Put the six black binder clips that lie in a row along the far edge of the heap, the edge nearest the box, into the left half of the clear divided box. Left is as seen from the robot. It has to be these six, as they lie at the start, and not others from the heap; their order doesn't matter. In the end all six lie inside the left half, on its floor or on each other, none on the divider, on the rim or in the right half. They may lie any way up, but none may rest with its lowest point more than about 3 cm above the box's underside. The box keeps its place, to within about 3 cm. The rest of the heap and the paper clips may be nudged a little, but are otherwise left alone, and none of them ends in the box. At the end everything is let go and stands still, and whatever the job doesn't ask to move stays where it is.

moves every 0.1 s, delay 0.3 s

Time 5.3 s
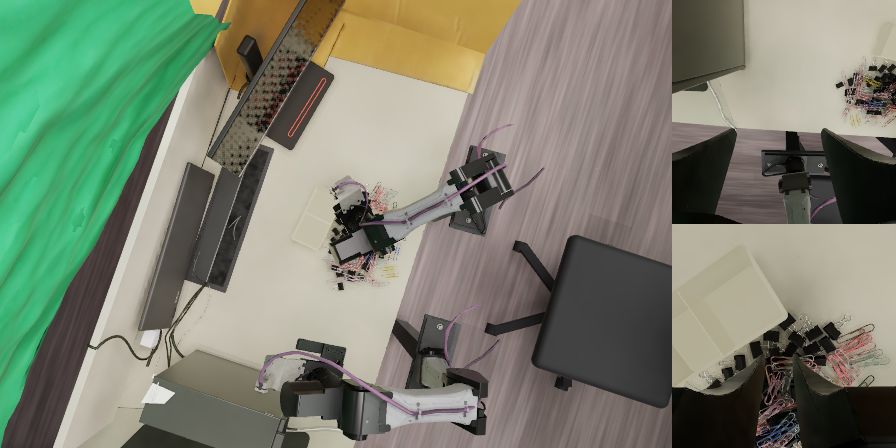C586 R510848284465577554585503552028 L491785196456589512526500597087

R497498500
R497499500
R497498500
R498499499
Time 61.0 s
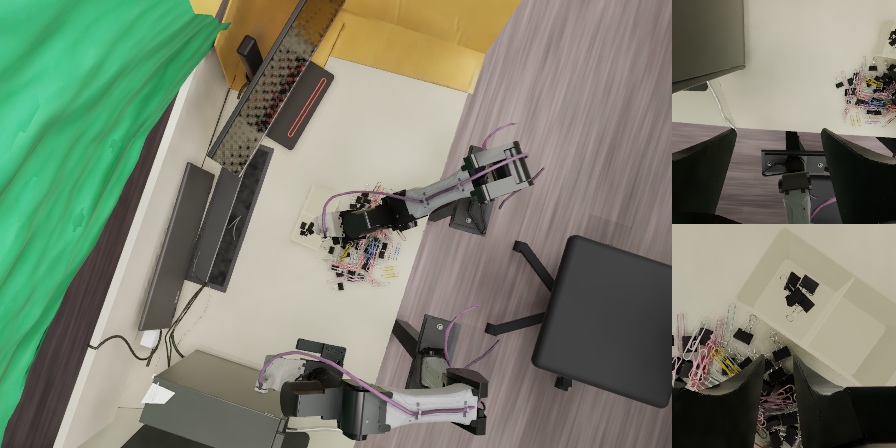C586 R501851270428568485482502598029 L491785196456589512526500597087

hold
R500498499
R500498499
R500498499
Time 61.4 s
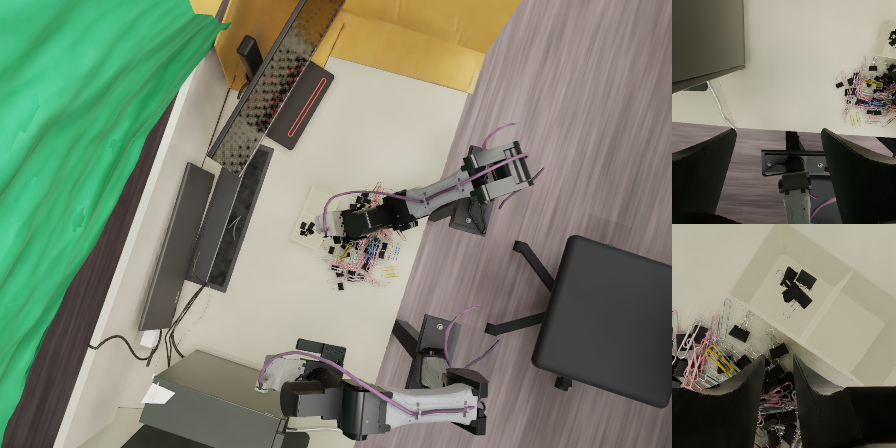C586 R502852271429569486482501598029 L491785196456589512526500597087

R500498499
R500498499
R500498499
R500498499
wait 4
R499505500501499499500
R499509500502498499500
R499512500503498498500
R501517501503498497500
R502520501503498496500
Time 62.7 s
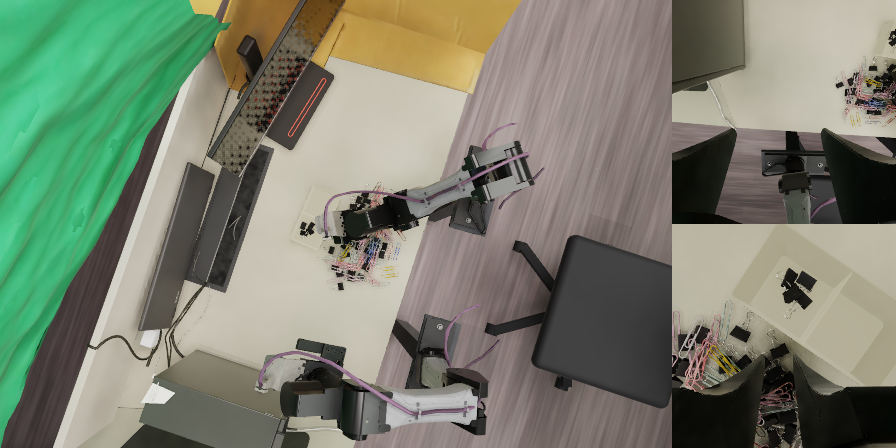C586 R501852271428568486482501598029 L491785196456589512526500597087

R502522502503499495500
R503520502503499495500
R502519501503499495500
R501518501502499496500
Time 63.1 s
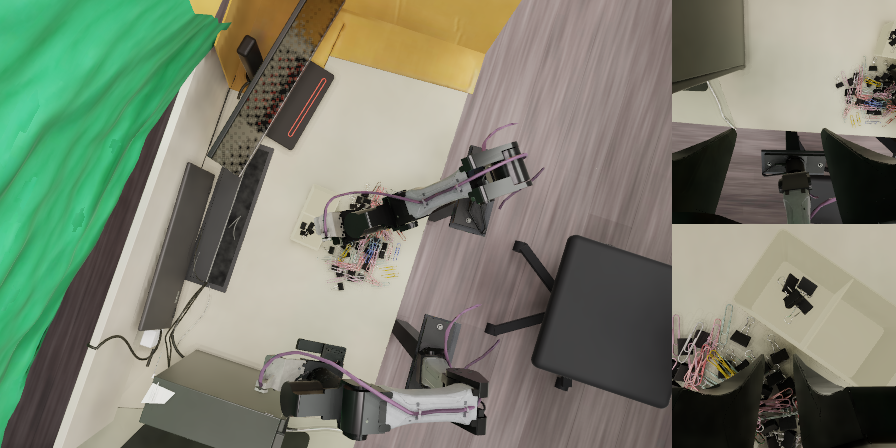C586 R500852270427567486481501598029 L491785196456589512526500597087

R501516501502499497500
R501514501502499497500
R503513502502499496500
R503513502502499496500
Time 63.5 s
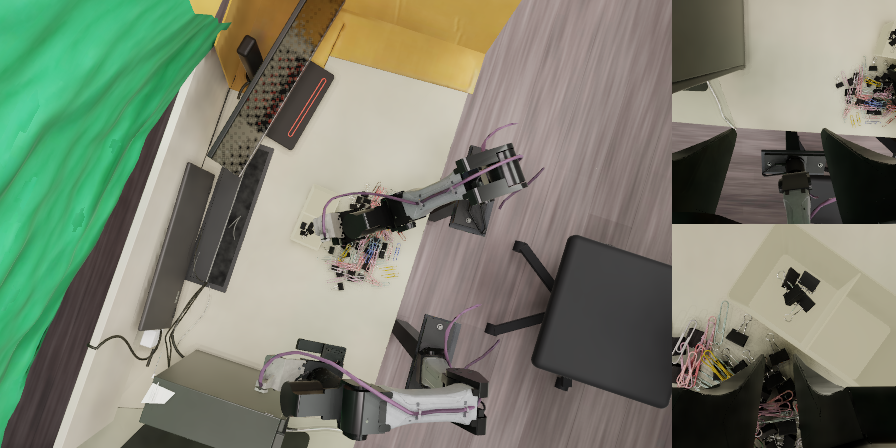C586 R500855270428568486481500598029 L491785196456589512526500597087

R503513502502499496500
R503513502502500496500
R502510502502500497500
R501505501
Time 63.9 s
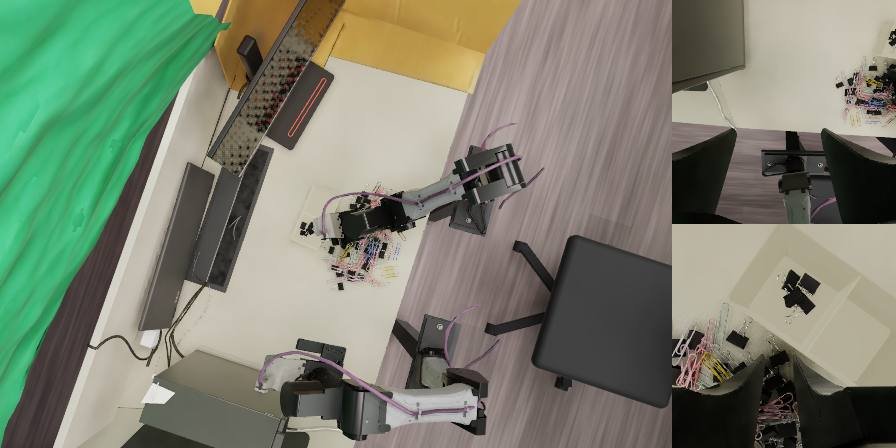C586 R500855270428568486481500598029 L491785196456589512526500597087

R500502500
hold
hold
R500501500500500499479
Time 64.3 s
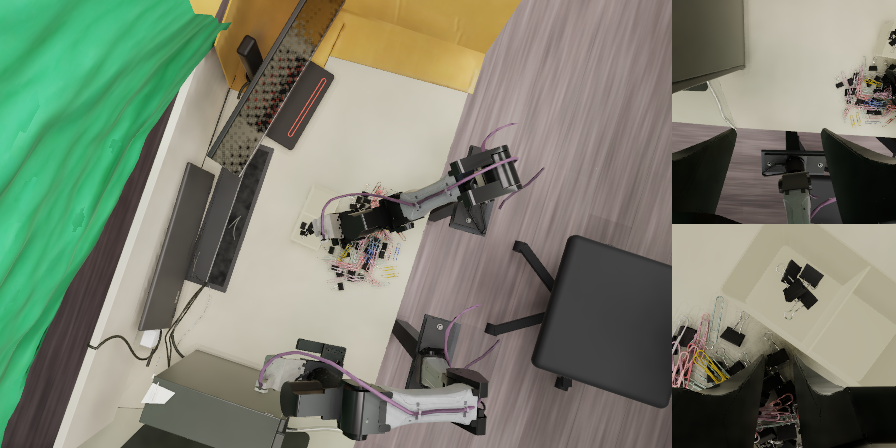C586 R501858271430570487481499598029 L491785196456589512526500597087

R500501500500500500479
R499500500500500500487
R500501500500500500487
R500501500500500500487
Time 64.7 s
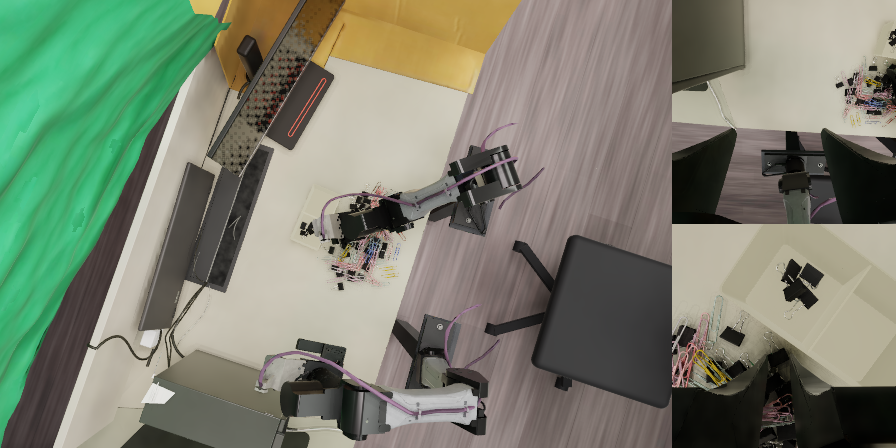C586 R501858271430570487480499598022 L491785196456589512526500597087

R499489499499500502490
R498477499498500505490
R500464498497499506490
R501452497496499509490
R497443496494499513490
R496442496494499514490
R491456497494503507490
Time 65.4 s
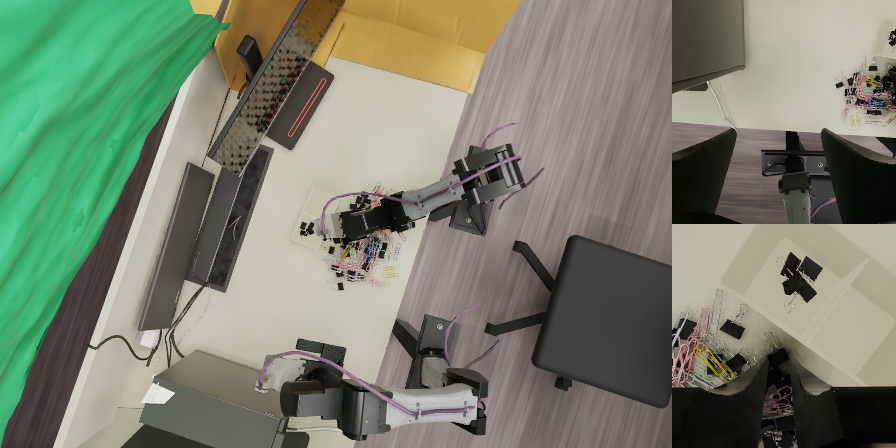C586 R503856271431571487480499598022 L491785196456589512526500597087

R484467498493506502490
R476474496490511497490
R473481495488515493490
R473488496487519490490
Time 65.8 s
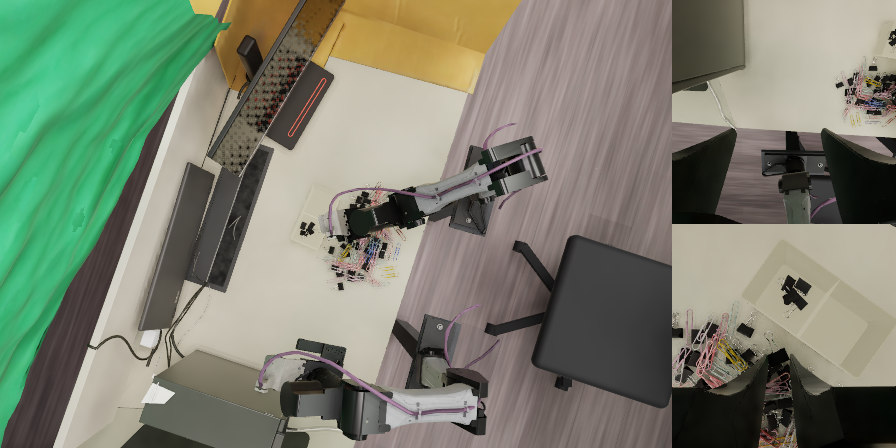C586 R503844271427566486481500598022 L491785196456589512526500597087

R472488498487521491490
R471486499487522492490
R471486500488523493490
R471487500488524493490
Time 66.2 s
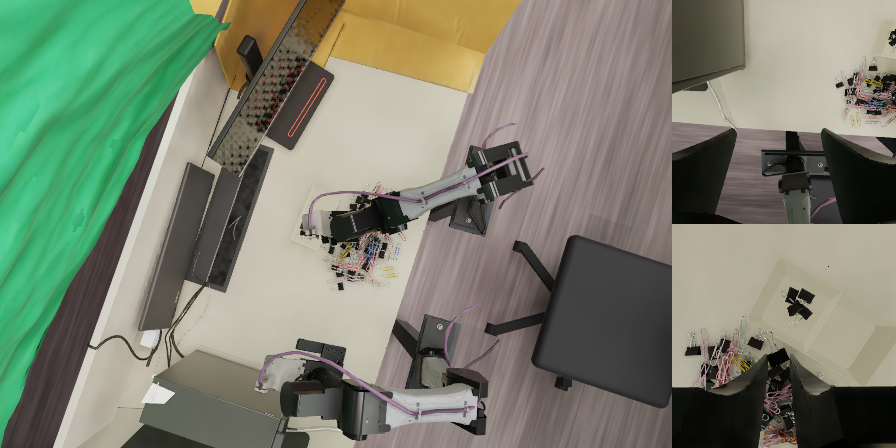C586 R497842269435575489492508599022 L491785196456589512526500597087

R471488500489525493490
R473492501491523495490
R476496502492519497490
R482496504494515499490
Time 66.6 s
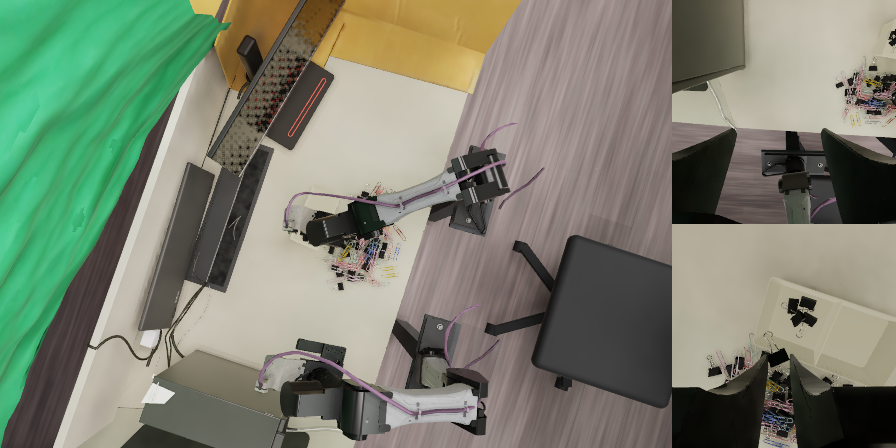C586 R491842267445583494513516598022 L491785196456589512526500597087

R488497505496511500490
R492496504497507501490
R494496504498505501490
R495498504499504501490
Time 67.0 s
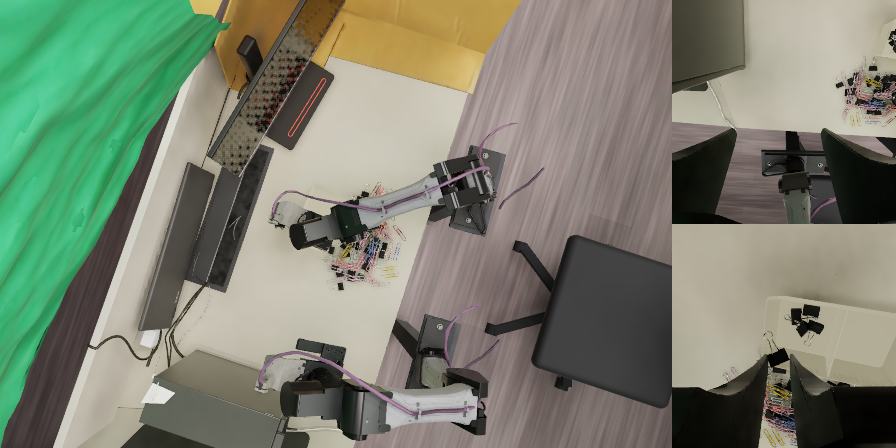C586 R486844266451587497529520594022 L491785196456589512526500597087

R496499504499504501490
R496499503499504501490
R496497504499504501490
R496496504499503501490
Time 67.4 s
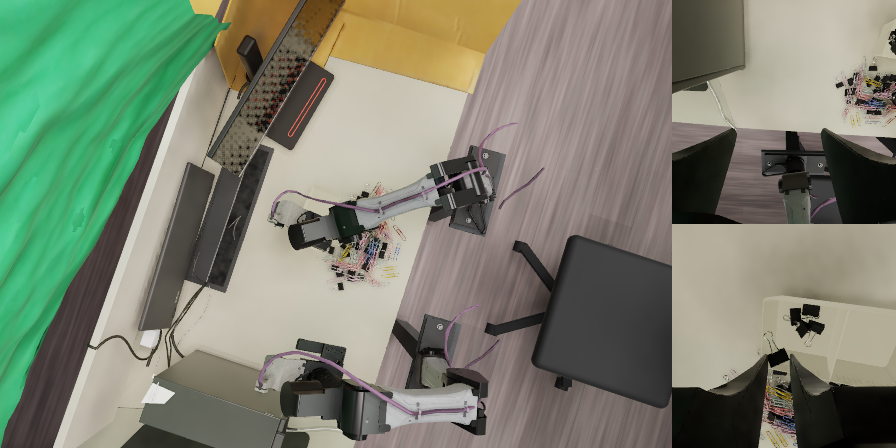C586 R486846266452588497531520593022 L491785196456589512526500597087

R496495504499503502490
R496494504499503502490
R496495504499503502490
R496495504500503502490
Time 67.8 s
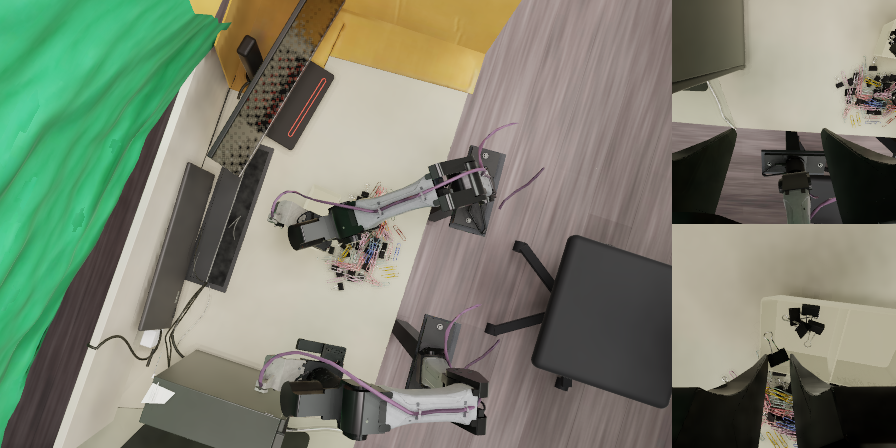C586 R486847266453588498532519593022 L491785196456589512526500597087

R496495503500503502490
R496495503
R497495502
R497495501
R498495499
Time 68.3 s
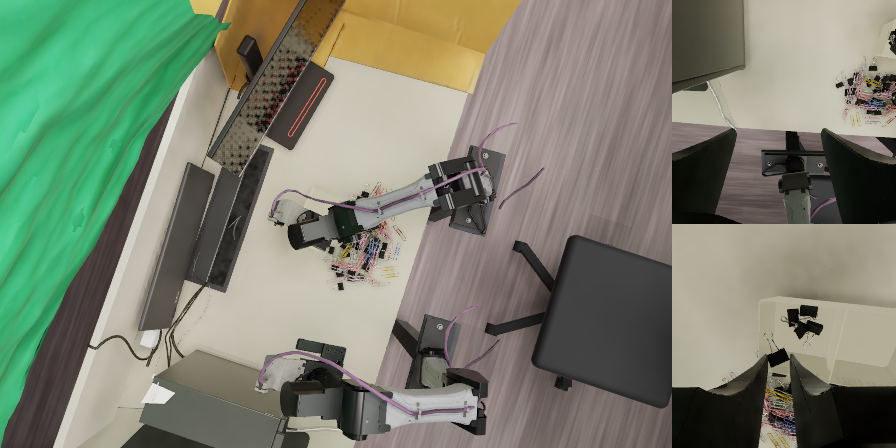C586 R486847267453588499533519592022 L491785196456589512526500597087

R498495499
R498495499
R498496499
R498496499
R498496499
R498496499
R499497499
R500497499
R500498499
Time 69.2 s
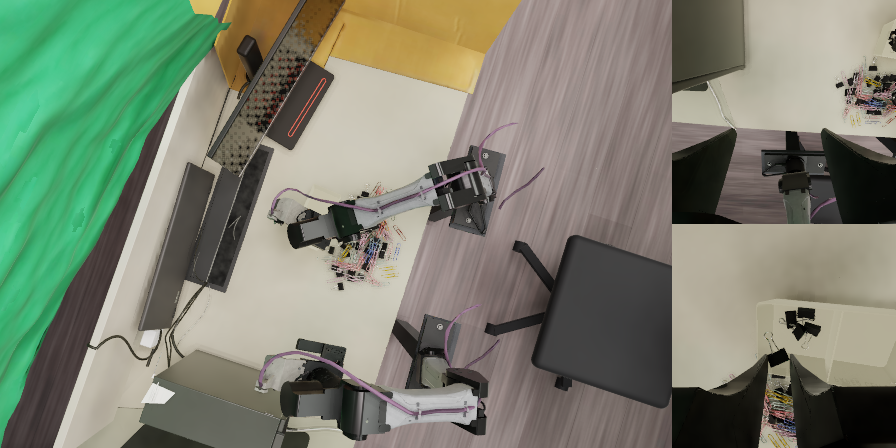C586 R486846267452588499535519592022 L491785196456589512526500597087

R500498499
R500498499
R500498499
R500498500
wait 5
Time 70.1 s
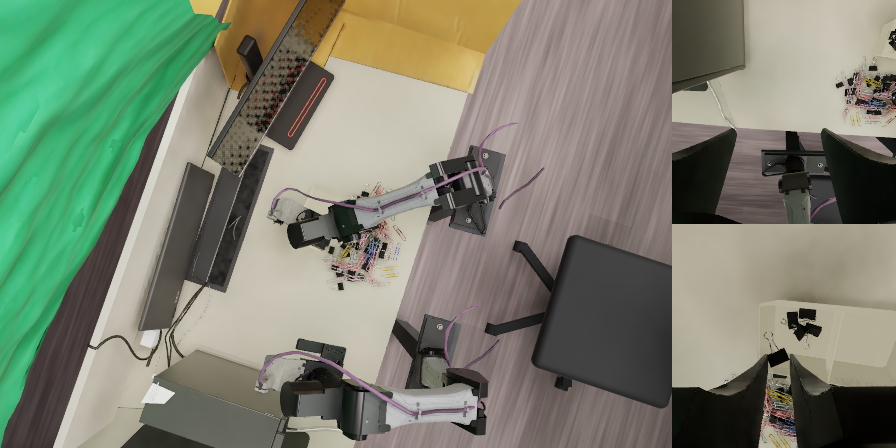C586 R485846267451587499534520592022 L491785196456589512526500597087

R502507500500499498490
R502513500501499497490
R502514500501499496490
R502518500501499496490
R502521500501499495490
R502524500501499495490
R503527500502499494490
R504528500502499493490
R504530501502499493490
R503529500502499494490
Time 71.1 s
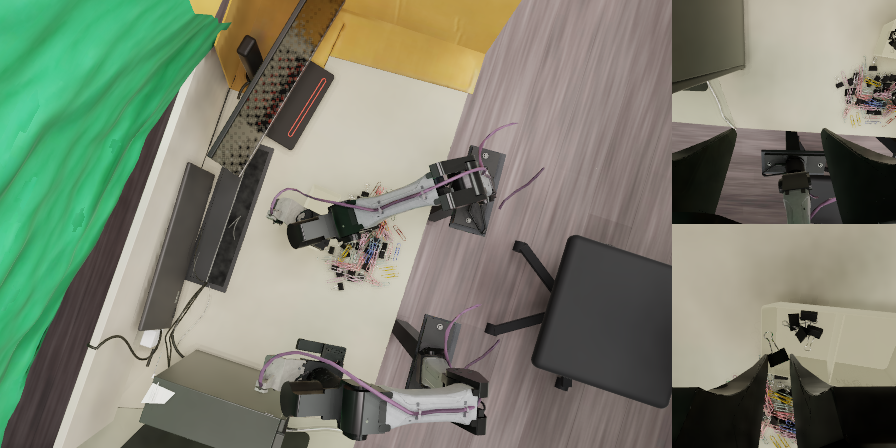C586 R484846267450587499534521592022 L491785196456589512526500597087

R502526500501499495490
R504524501502499494490
R505523501502499494490
R505523501502499494490
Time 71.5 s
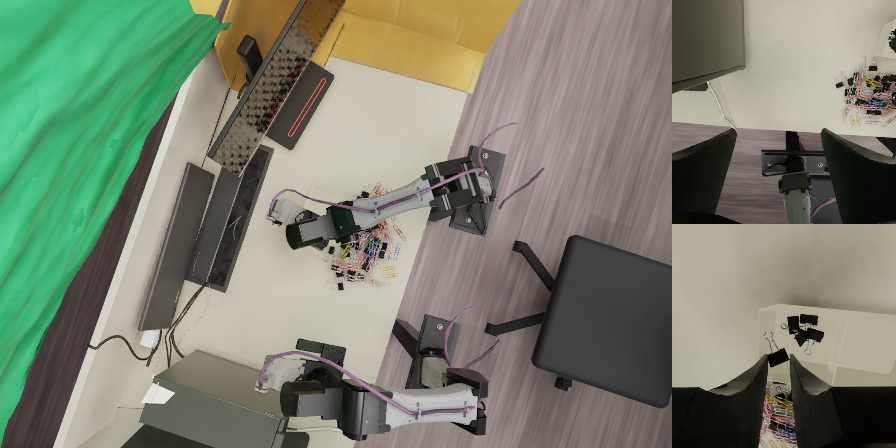C586 R484848267451587499534520592022 L491785196456589512526500597087

R505522501502499494490
R505522501502499494490
R505518501501499495490
R504510500501499497490
R502504500
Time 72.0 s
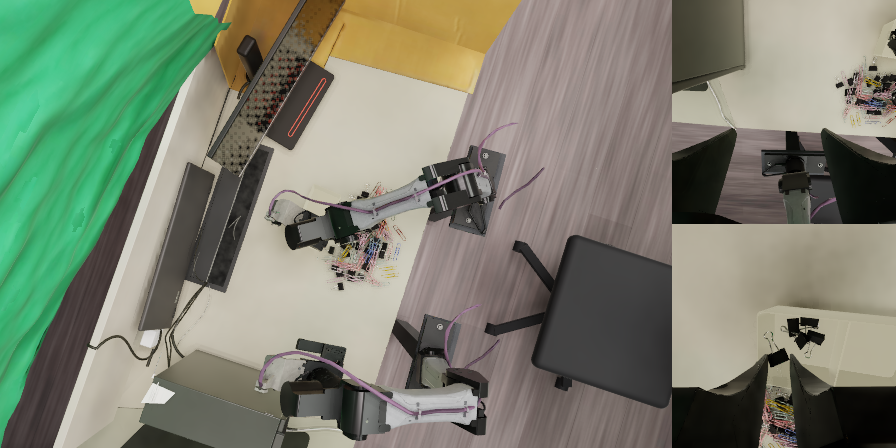C586 R484850267453588500535519592022 L491785196456589512526500597087

R502502500
R502502500
R502501500
hold
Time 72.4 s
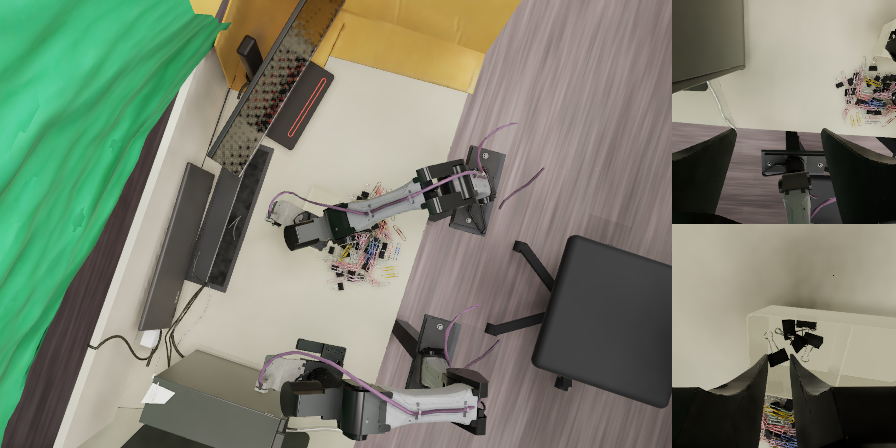C586 R485854267455589500535517592022 L491785196456589512526500597087

hold
hold
hold
R501501500499500500514
R500501500499500500506
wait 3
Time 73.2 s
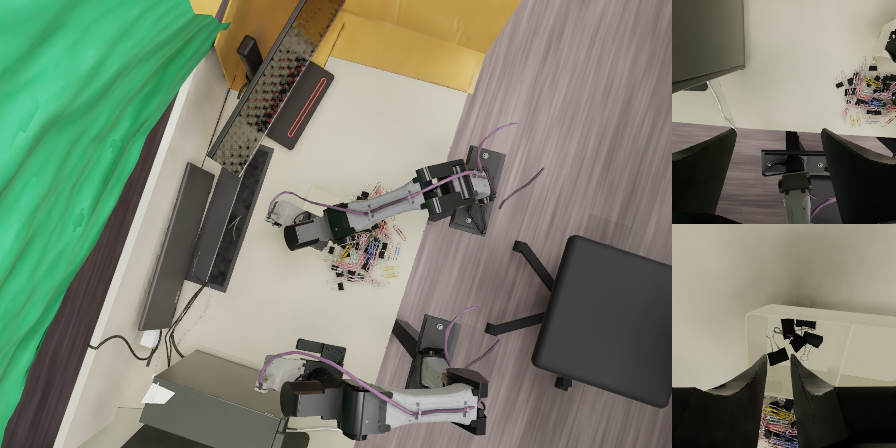C586 R485854267456590500534517592027 L491785196456589512526500597087

hold
hold
R499489500500500502500
R498478500499500505500
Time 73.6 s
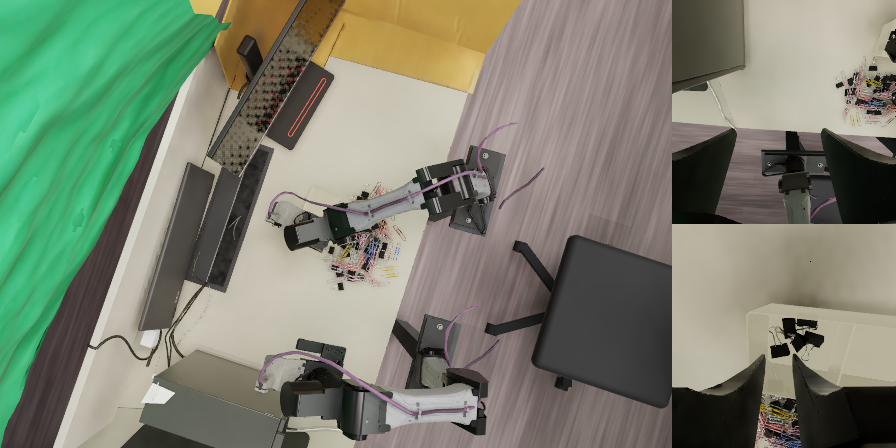C586 R485854267456590500534517592027 L491785196456589512526500597087

R498469500498500507500
R499461500498500508500
R506458498499500508500
R514462496501499507500
R520469493503499506500
R523475490506499506500
R525481487508499506500
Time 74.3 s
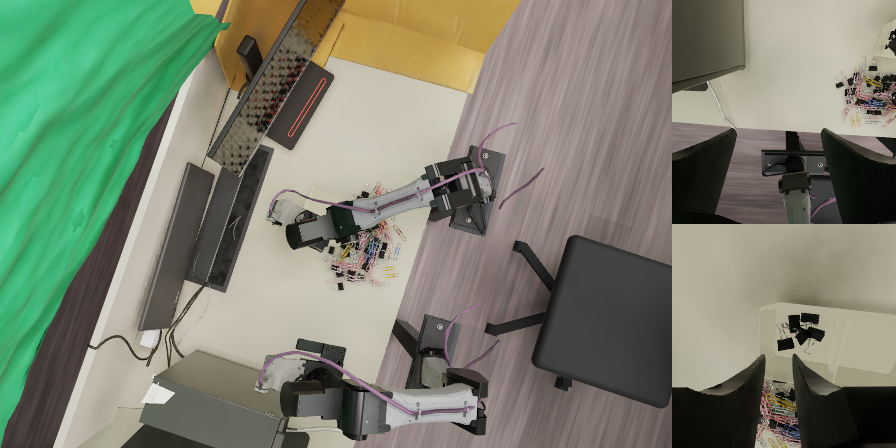C586 R485847267451587498533520592027 L491785196456589512526500597087

R526485487509500506500
R525493489509501505500
R523499491509501504500
R516507496508502502500
